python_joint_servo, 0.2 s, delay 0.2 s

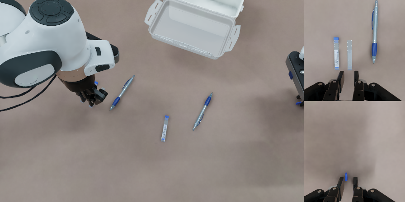R joints 44 9 -27 -156 18 163 -100, 381 -444 18, 0 0 -100, 99 16 0, 21. L joints -16 20 -29 -134 19 150 -30, 360 161 49, 0 0 -100, -50 -87 0, 23. Camera 0 -3 799, 43 -1 -90, 0 -100 1
right.servo_j([0.771, 0.159, -0.469, -2.731, 0.319, 2.844, -1.741])
right.gripper.move(0.021)
left.servo_j([-0.276, 0.345, -0.500, -2.341, 0.331, 2.625, -0.518])
left.gripper.move(0.023)

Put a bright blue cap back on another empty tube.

right.servo_j([0.772, 0.154, -0.473, -2.738, 0.312, 2.840, -1.739])
right.gripper.move(0.020)
left.servo_j([-0.276, 0.345, -0.500, -2.341, 0.331, 2.620, -0.518])
